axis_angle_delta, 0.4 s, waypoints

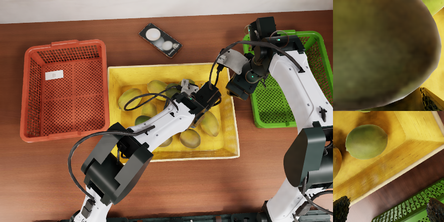R 400 -193 144, 16 19 -97, 84 -54 3, 78. L 351 -10 41, 40 17 -90, -23 -93 -28, 56. Camera 41 24 898, 35 0 -94, -4 -100 -1

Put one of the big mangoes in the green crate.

right position: 0.2 1.8 0.0; rotation: 0.61 -0.09 -0.79 0.1; gripper: 7.7
left position: -2.0 -0.1 2.5; rotation: 0.65 0.75 0.13 0.7; gripper: 5.1
